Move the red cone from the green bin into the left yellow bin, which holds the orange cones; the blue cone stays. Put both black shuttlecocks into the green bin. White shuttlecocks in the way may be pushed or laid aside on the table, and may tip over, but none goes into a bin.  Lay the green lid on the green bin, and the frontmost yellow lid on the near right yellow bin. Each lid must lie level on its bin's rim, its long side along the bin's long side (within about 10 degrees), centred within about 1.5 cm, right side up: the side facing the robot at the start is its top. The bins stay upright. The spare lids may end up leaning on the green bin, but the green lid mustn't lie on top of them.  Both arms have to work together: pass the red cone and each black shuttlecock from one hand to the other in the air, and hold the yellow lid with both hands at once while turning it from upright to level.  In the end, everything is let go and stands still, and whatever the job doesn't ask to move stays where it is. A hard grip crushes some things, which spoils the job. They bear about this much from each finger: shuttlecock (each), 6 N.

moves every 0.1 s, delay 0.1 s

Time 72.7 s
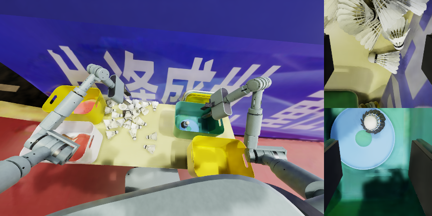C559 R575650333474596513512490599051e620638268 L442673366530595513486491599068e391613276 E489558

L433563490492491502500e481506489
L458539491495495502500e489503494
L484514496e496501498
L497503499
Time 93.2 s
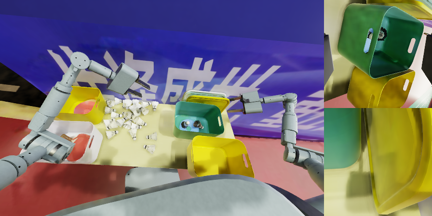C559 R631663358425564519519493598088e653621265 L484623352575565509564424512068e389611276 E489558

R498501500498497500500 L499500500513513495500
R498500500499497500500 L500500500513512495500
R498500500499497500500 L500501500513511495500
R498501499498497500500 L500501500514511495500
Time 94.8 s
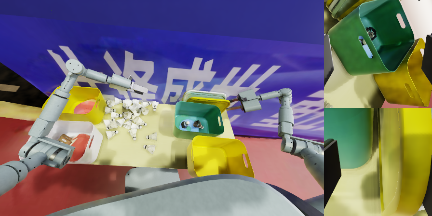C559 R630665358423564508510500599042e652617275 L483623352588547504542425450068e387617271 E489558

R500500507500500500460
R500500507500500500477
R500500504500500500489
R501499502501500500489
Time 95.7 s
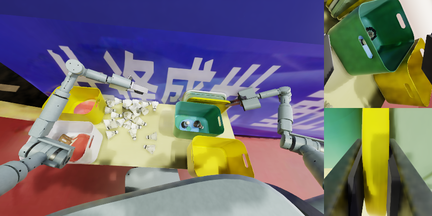C559 R630663361424564508510500600012e652616278 L483623352588547504542425450068e387617271 E489558

R500458501
R501449501
R501444501
R501442501
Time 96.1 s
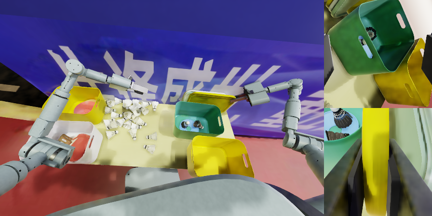C559 R630640360424564507510501600012e654612280 L483623352588547504542425450068e387617271 E489558

R500442502
R500442502
R500442502
R500454502
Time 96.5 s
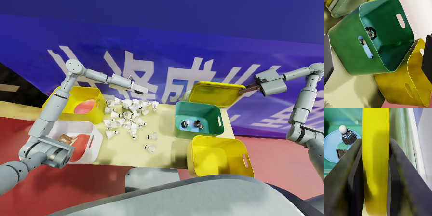C559 R630619361424564507510501600012e655607285 L483623352588547504542425450068e387617271 E489558

R500466502
R500483501
R500495501
hold
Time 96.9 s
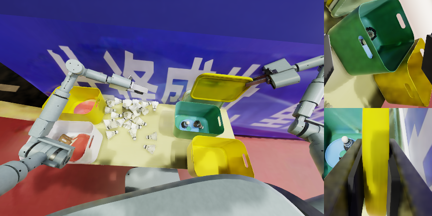C559 R630610361424564508510500600012e655603288 L483623352588547505542425450068e387617271 E489558

hold
R492501498500499501490e497505499
R469506493501497505490e489518494
R442510483502494510490e479535485
R423511468501492515490e470547475
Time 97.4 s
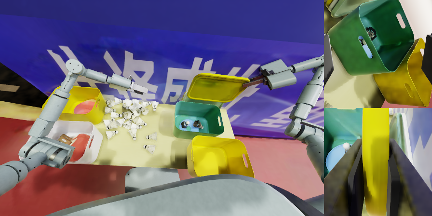C559 R617611358419558505505498600012e650611284 L483623352588547505542425450068e387617271 E489558

R418507453500492519490e466553465
R425501442499493521490e465551456
R439496439498494520490e467544453
R456492447497495517490e474532458
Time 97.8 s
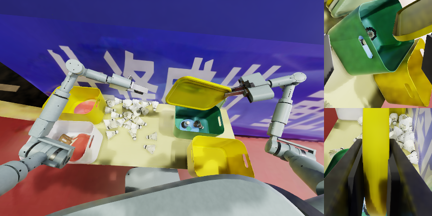C559 R586611336405532496496499600012e638628271 L483623352588547504542425450068e387617271 E489558

R475494466497497511490e484519472
R491498487499499504490e493507488
R498500498
hold
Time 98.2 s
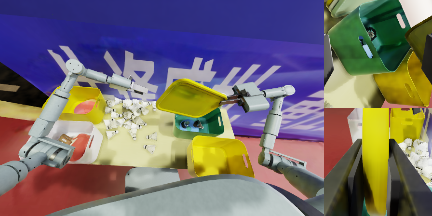C559 R580609328403523493493501600012e633635262 L483623352588547504542425450068e387617271 E489558

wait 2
L501500499501501499500e500501499
L503498496506503498500e499504496
L504496492511505497500e496508492
L506494487516506496500e494511487
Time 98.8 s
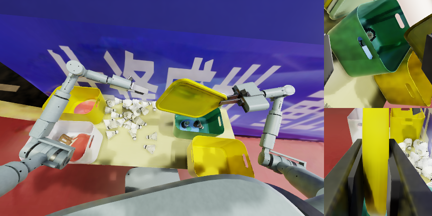C559 R580609328403523493493501600012e633635262 L484622351590544505538428442068e387619269 E489558

L508493483520507494500e493514483
L509491478522509493500e493515480
L509489475524509493500e492516479
L509486473526508493500e491516477
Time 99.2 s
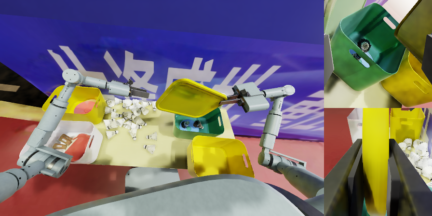C559 R580609328403523493493501600012e633635262 L488618343594533507523449417068e384624262 E489558

L508486471526507493500e491516476
L507486470525507493500e492515476
L507486471523506493500e493513477
L506485474520504494500e493511479
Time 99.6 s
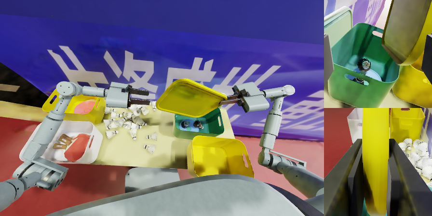C559 R580609328403523493493501600012e633635262 L491611331598519507511482402068e380630253 E489558

L504488477516503495500e494509482
L502491482513502496500e496506486
L501495490507501497500e497504491
L501498496e499501497
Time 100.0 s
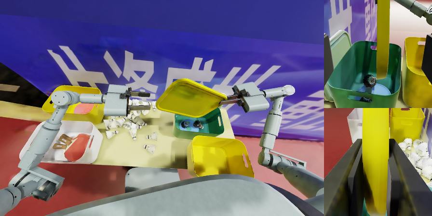C559 R580609328403523493493501600012e633635262 L492606323599512507507500400068e378633247 E489558

hold
hold
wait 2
L513503501e508501504
L538506503e524503509
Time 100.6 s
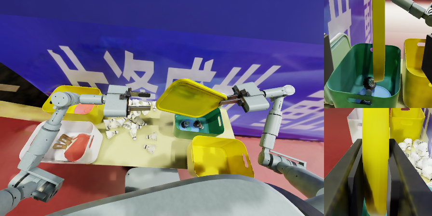C559 R580609328403523493493501600012e633635262 L494606323599511507507501400068e380633247 E489558

L544505501e528503511
L524501499e515501506
L506499499
hold
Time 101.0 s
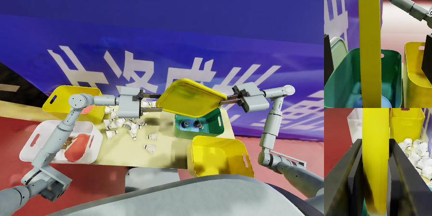C559 R580609328403523493493501600012e633635262 L505608323599511506506501400068e386634249 E489558

hold
hold
L500500500500500500460
L500500500500500500460
L500500500500500500460
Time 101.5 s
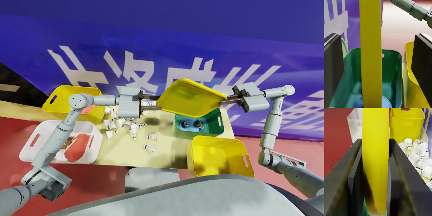C559 R580609328403523493493501600012e633635262 L505608323599511506506501400032e386634249 E489558

L500500500500500500467
L500500500500500500479
L500500500501500500488
L500500500501500500488
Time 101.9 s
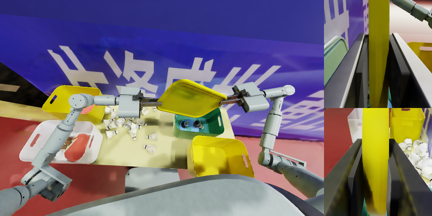C559 R580609328403523493493500600012e633635263 L505608323599511507507500400012e386634249 E489558

L500500500501500500488
R500500500491500499508 L500500500492500500490
R500500499483500499500 L500500500484500499490
R500499500482500499500 L500499500482500499490
R500499500483500499500 L500500500481500499490
R500500500483500498500 L500499501481500498490
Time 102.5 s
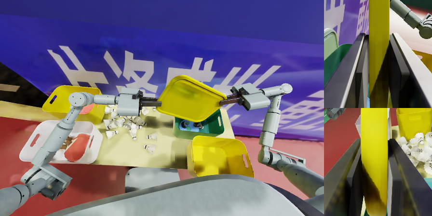C559 R580609328403522487494527596013e633634265 L505607323599511504507474404012e386633251 E489558

R500500500482500498500 L500500500481500498490
R500500500482500499500 L500500500481500499490
R500500500482500499500 L500500500482500499490
R500500500482500499500 L500500500482500498490
